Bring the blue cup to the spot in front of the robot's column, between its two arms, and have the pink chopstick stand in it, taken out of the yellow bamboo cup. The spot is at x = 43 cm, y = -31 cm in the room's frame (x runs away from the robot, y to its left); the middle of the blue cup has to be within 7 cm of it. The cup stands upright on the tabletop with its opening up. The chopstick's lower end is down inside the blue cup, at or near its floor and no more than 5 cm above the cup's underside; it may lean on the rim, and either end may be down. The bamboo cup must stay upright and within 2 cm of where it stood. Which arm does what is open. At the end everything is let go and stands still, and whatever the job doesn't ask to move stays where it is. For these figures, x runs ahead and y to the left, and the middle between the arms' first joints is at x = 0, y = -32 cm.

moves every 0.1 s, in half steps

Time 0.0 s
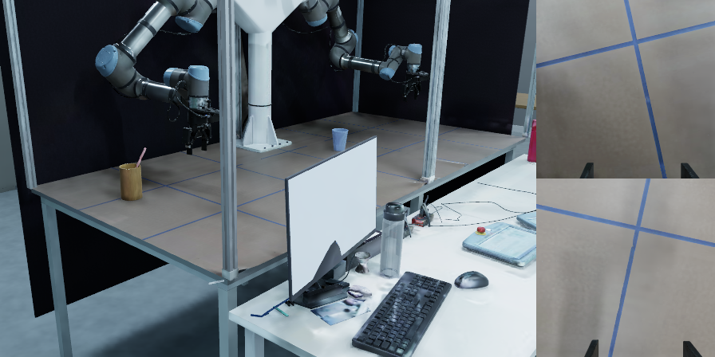C517 R431635764495600498449495414087 L708634999502600506419505442088

R494496501500500502460 L482502484500500500460
R488492499503500506460 L464502468498500502460
R478486500503500508460 L431506437498500502460
R472480499505500509490 L403506410496500502490
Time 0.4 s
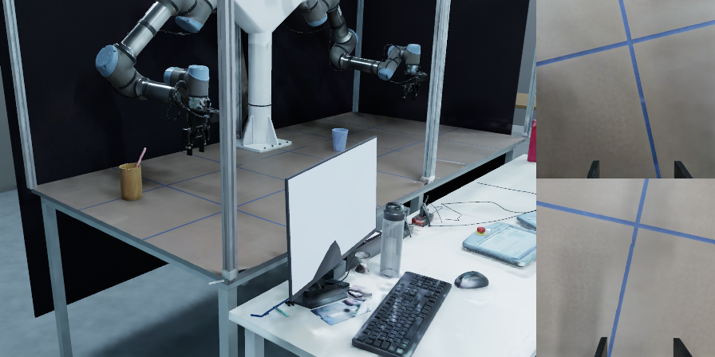C517 R429634764493600499449495414063 L704635999501600506419504442070

R466474500505500511473 L379508387496500502467
R460472501506500513488 L361508373494500505481
R452468499506498515500 L352508364494500505495
R444464500506498515500 L345510358494502505500
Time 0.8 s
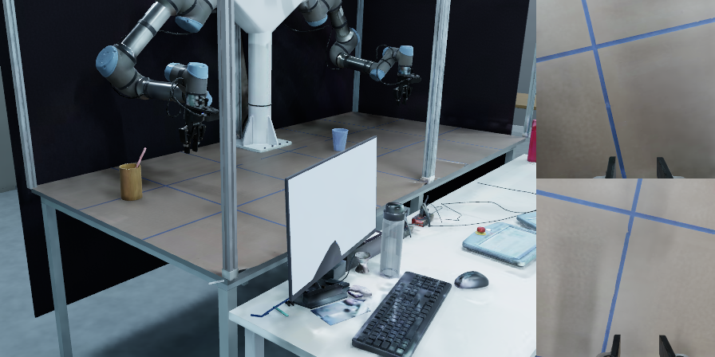C517 R424631764488599501450495414044 L689636999500600504419502442045

R437462499508498515500 L341510355494502505500
R432460500508498515500 L339510355494502505500
R426460500508500517500 L339510355494500505500
R424462501508500517500 L339508353492500505500
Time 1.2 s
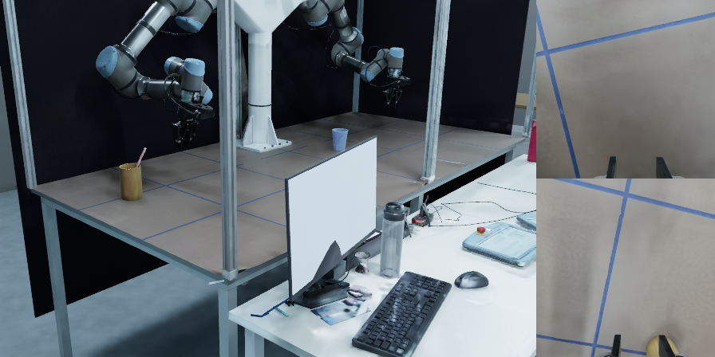C517 R416627764481598504451494413043 L670638999498600502419500442044

R422464501508500517500 L339508353492500505500
R420464501508500517500 L339508353492500505500
R418468501508498519500 L337508353492500505500
R418470501508498519500 L337508353492502505500
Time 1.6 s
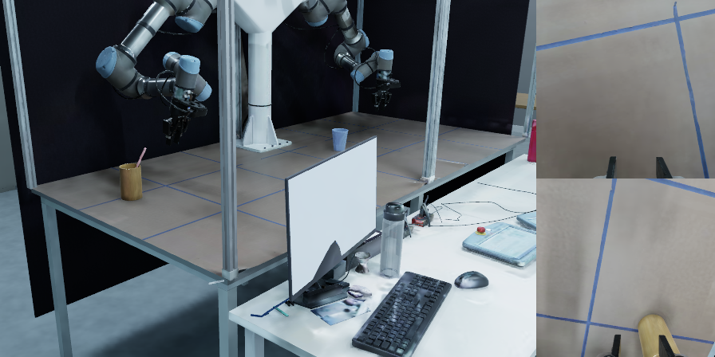C517 R406623764473596507451493413043 L651639999496600500419497442044

R418472501508498519500 L337508353492502505500
R418474501508500517500 L337508353493502507500
R419478499508500517500 L337510353495500507500
R421482499508500517500 L337510353495500507500
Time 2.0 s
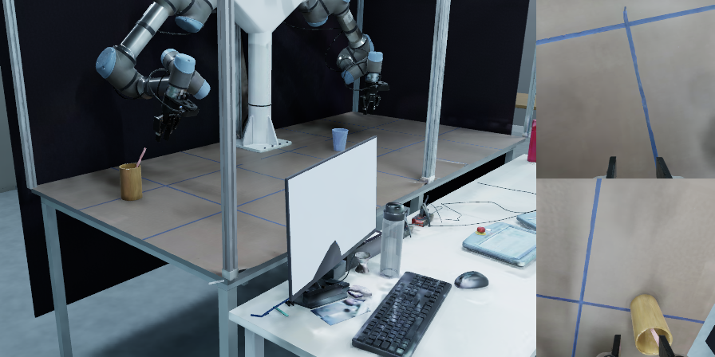C517 R396620765466593511452493413043 L632640999494600497419493442044

R428486500508500517500 L337510353494500505500
R434490499508500515500 L337508355494500505500
R442492501508500515500 L343508361494500505500
R448494500506498513500 L348506366494500505500
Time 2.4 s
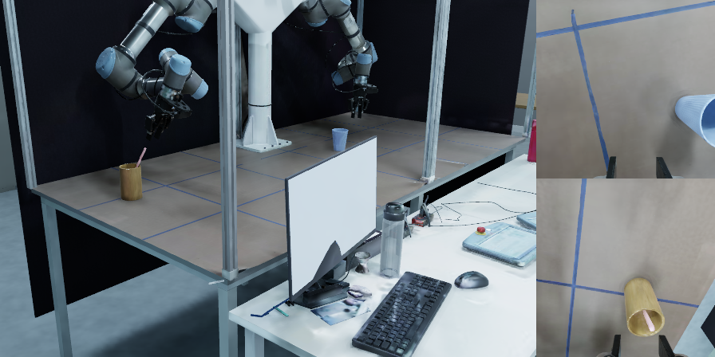C517 R388619765460591514453492412043 L613642985492600495419490442044

R456496499506498513500 L370506386494500505500
R462496500505498511500 L392510403
R472498499505500509500 L426508434
R482498500503500506500 L453506459
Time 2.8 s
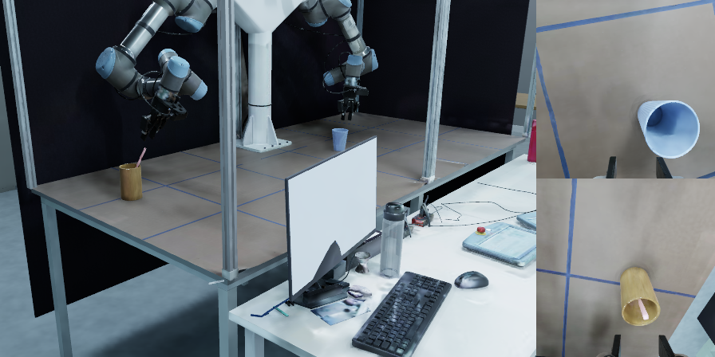C517 R383619765455588515453492412043 L600642973490599493419488443044

R492498499 L473504477
R496498498 L487504489
L496502496
hold
